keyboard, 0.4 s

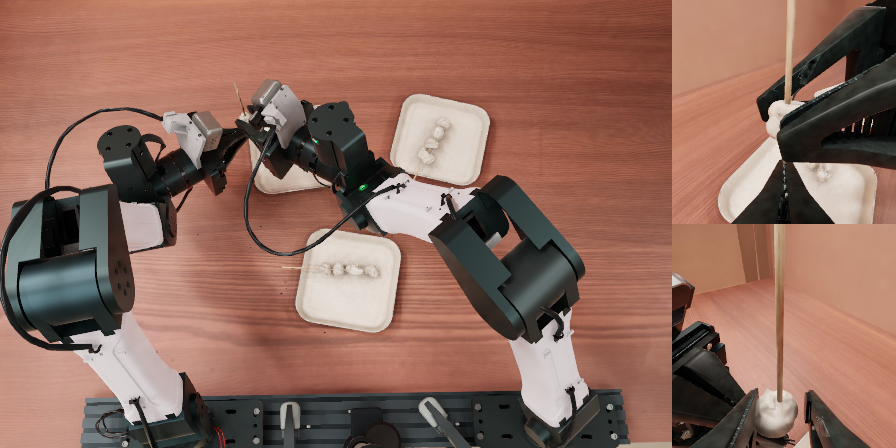R -141 746 406, -81 20 54, 56 1 83, 28. L -153 781 400, 80 14 59, 60 -2 -80, 1. Camera 894, -2 95 31, 100 2 0

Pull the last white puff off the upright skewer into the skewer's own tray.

R> r3 s1 x9 L> x1
